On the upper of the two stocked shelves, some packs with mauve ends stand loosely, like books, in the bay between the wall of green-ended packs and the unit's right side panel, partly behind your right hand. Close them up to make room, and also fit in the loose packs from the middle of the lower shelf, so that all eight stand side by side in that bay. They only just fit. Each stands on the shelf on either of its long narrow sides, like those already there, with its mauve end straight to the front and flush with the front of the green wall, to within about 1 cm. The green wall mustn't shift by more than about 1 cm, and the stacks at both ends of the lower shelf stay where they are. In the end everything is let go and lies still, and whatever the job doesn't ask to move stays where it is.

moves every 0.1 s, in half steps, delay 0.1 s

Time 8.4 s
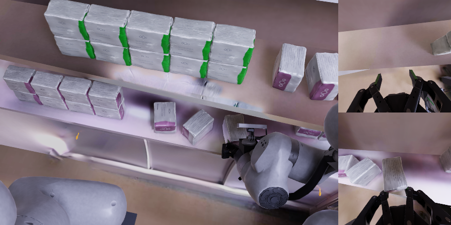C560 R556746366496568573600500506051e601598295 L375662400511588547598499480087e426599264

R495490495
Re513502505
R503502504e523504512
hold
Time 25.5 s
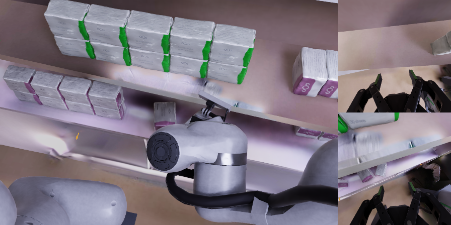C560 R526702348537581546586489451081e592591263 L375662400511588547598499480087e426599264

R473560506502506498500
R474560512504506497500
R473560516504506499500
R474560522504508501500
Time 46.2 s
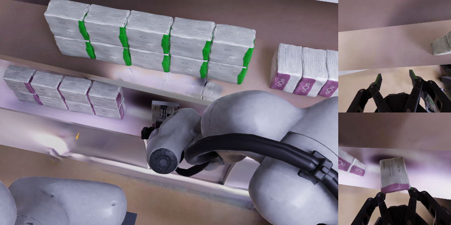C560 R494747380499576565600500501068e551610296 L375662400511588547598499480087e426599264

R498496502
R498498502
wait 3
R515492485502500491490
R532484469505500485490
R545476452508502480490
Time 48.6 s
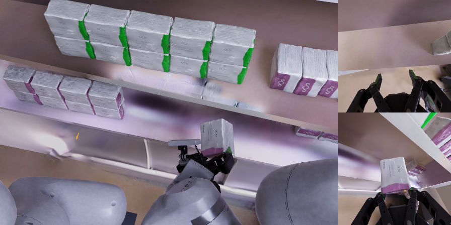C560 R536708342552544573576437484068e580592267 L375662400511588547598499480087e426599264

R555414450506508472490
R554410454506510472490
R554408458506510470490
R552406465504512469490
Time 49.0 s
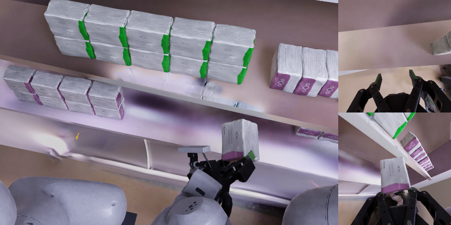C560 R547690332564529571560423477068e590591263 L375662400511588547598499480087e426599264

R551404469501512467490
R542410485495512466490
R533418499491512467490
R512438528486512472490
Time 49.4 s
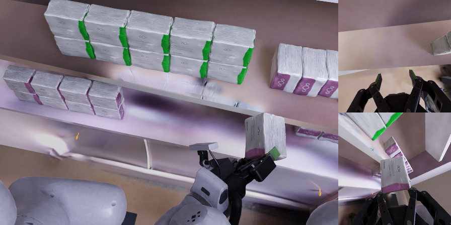C560 R557672327575513565538411475068e595591260 L375662400511588547598499480087e426599264

R500452549482512475490e470498504
R487472564481512477490
R483480563481510479490
R479490557483508485490
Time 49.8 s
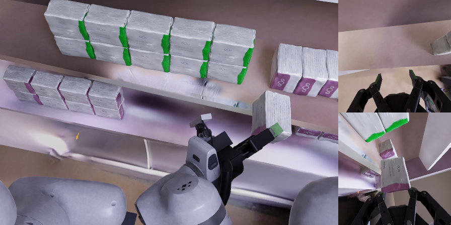C560 R558663337582508556519403485068e590591262 L375662400511588547598499480087e426599264

R486490552485506489490
R491494543490506492490
R493500534494502493490
R495504526497502495490
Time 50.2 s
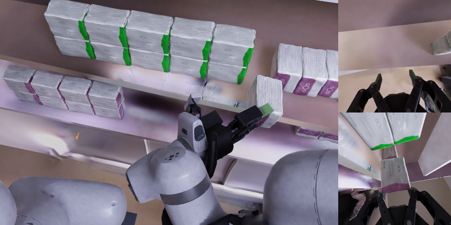C560 R555662346585507551511401495068e583592267 L375662400511588547598499480087e426599264

R499504523497500496490
R498502519498502498490
R495502517498500498490
R496500511
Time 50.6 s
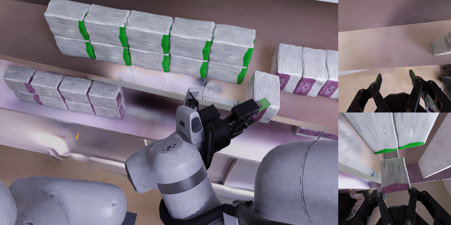C560 R555664350586507550509400498068e580592268 L375662400511588547598499480087e426599264

R499506506
R501508504
R501514506
R499510506
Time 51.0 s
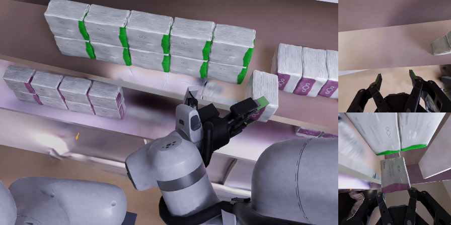C560 R555665352586507550509400499068e579592269 L375662400511588547598499480087e426599264

R499504504
hold
hold
hold
R500500502502500500520
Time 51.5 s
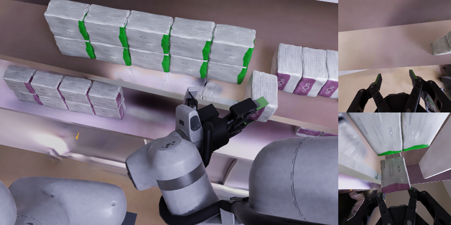C560 R555666352586507550509400498068e578593270 L375662400511588547598499480087e426599264

R500502500502500500520
R500502500500500498520
R500500500500500498513
R495498478
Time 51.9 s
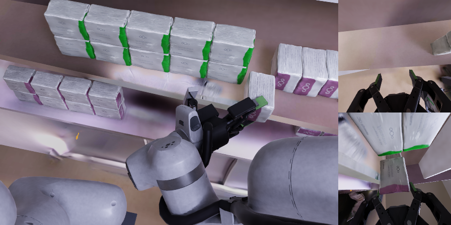C560 R555666352586506550508400498086e578593270 L375662400511588547598499480087e426599264

R494500462
R494500462
R498502472502504512500
R499504478502506520500
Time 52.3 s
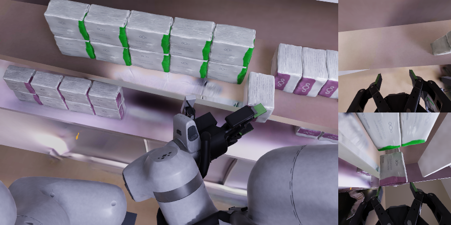C560 R554666347586506550509400497088e578592268 L375662400511588547598499480087e426599264

R497502478500504518500
R497502484503504524500
R498508492505506532500
R497506495502506538500
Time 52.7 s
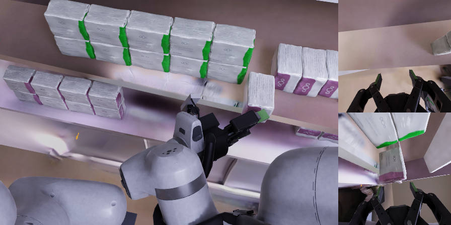C560 R553667343586520548525403494088e584592266 L375662400511588547598499480087e426599264

R499504494504506538500
R498508492504506538500
R499508494504506536500
R499508496504506538500
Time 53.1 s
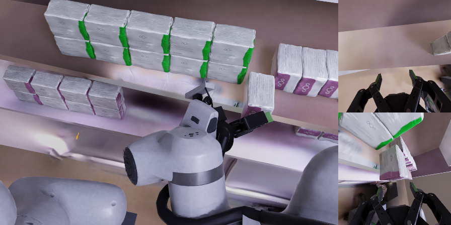C560 R552667342579541545551414490088e594591262 L375662400511588547598499480087e426599264

R499508494504506538500
R499508496506504538500
R497508496506502538500
R498508498506502538460
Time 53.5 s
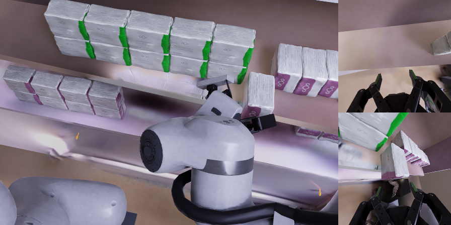C560 R551668342567560545572432484088e606593258 L375662400511588547598499480087e426599264

R500508498506502538460
R500508500506500538460
R500508500508500537460
R500506500508500537466e565532462
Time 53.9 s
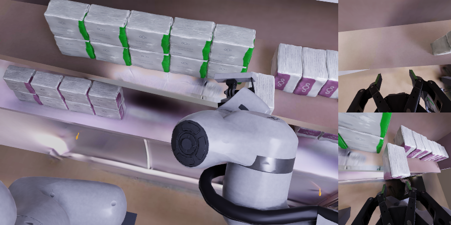C560 R550669342548574547587455480060e620597252 L375662400511588547598499480087e426599264

R498506500508500537475e563536460
R498508502508500537485
R500508502508498537495
R498508502509498535500
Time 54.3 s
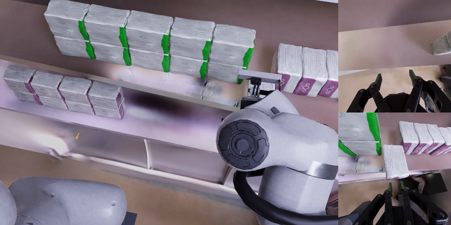C560 R550669343527581552596482478030e633605245 L375662400511588547598499480087e426599264

R498506502509498533500
R500504502504500518500
hold
hold
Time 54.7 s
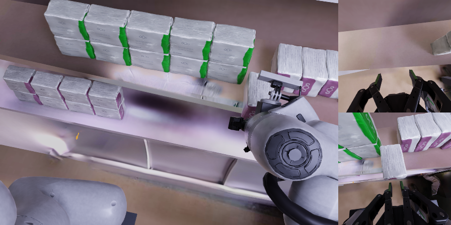C560 R550670343512582556598501478030e643613241 L375662400511588547598499480087e426599264

hold
hold
hold
R502502510500498500500
R507502523
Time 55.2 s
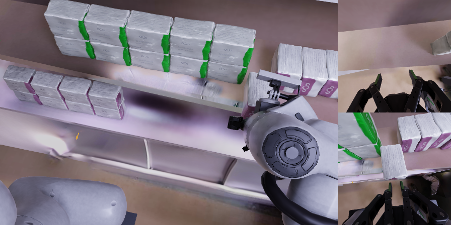C560 R549670343512582556598500478030e642612241 L375662400511588547598499480087e426599264

R509502531
R507502531
R505500534
R508500539
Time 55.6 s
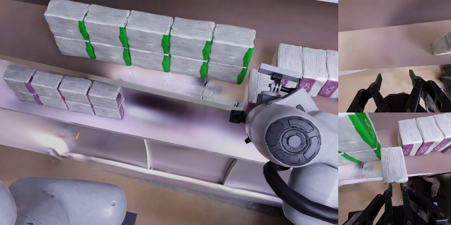C560 R551670348512582556598500479030e641611242 L375662400511588547598499480087e426599264

R511500551
R510500559
R511500561
R509500553
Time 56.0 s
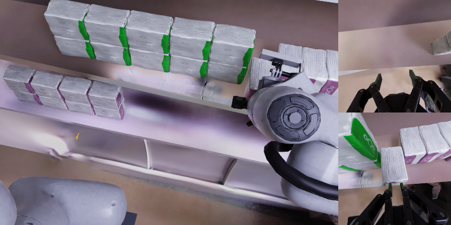C560 R553670358512582555598500479030e637607245 L375662400511588547598499480087e426599264

R508500537
R506500529
R506500527
R505500525
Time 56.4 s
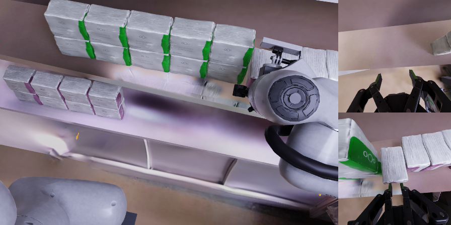C560 R554670365512582555598500479030e634605247 L375662400511588547598499480087e426599264

R505502522
R504500518
R504500518
R504500518
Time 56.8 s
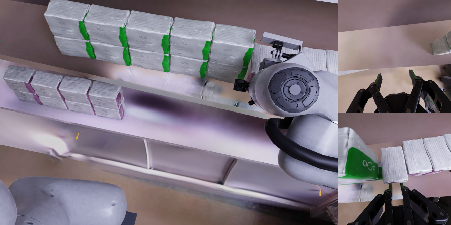C560 R555670369512582555598500479030e633603249 L375662400511588547598499480087e426599264

R504502518
R505500513
R504500509
R501500504
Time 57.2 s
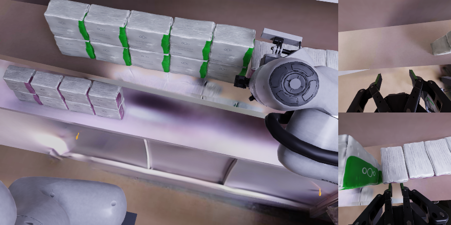C560 R556670371512582555598500479030e631602250 L375662400511588547598499480087e426599264

hold
hold
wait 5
R499496484
R495492466
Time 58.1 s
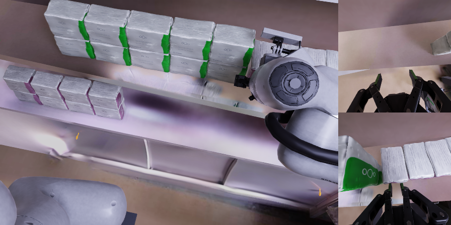C560 R556670371512582556598500479030e632603250 L375662400511588547598499480087e426599264

R498478451502500500540
R503468448500502500540
R512456450500502500540
R514448452500500500540
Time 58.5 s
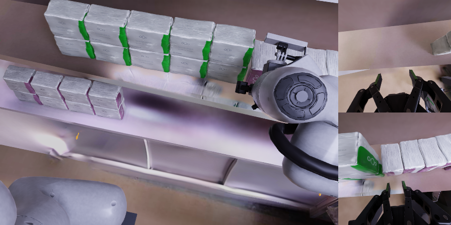C560 R556665363512582557598500479047e636607245 L375662400511588547598499480087e426599264

R514452460500500500536
R513462465498500500527
R504484481498500500518
R500494492500500500509
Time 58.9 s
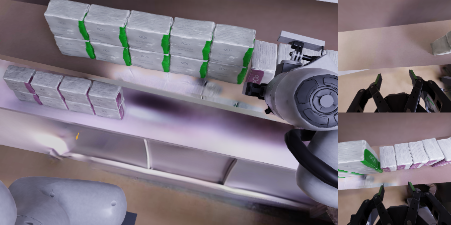C560 R558657356512581557598500479084e641612241 L375662400511588547598499480087e426599264

hold
hold
hold
hold
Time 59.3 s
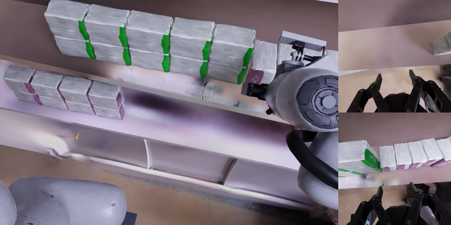C560 R558656356512581557598500479088e642612241 L375662400511588547598499480087e426599264

hold
hold
hold
hold
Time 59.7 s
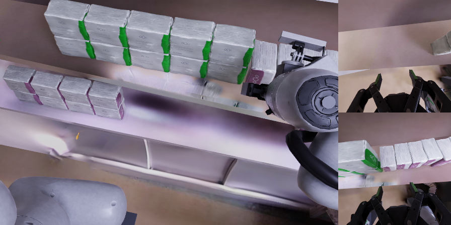C560 R558656356512581557598500479088e642612241 L375662400511588547598499480087e426599264

hold
hold
hold
hold
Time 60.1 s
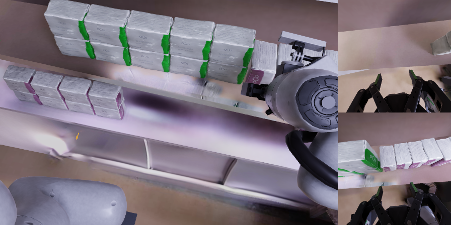C560 R558656356512581557598500479088e642612241 L375662400511588547598499480087e426599264

hold
hold
hold
hold
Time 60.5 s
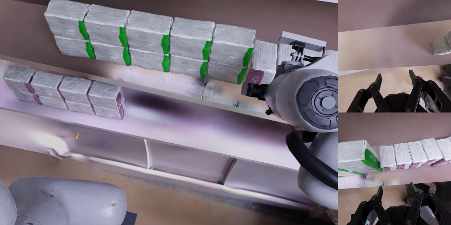C560 R558656356512581557598500479088e642612241 L375662400511588547598499480087e426599264

done
